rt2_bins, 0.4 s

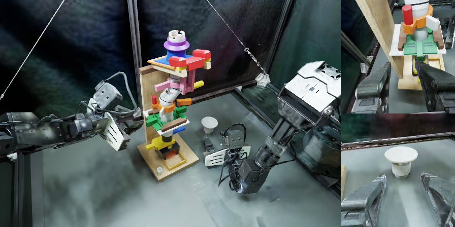R 209 -185 30, 98 -17 -8, -17 -98 0, 53. L 238 76 189, 30 -88 -37, -95 -25 -17, 38. Camera -225 189 633, 67 -32 -67, -42 -91 1

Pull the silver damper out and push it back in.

0 128 128 128 128 128 128 56 114 128 89 136 148 111 115
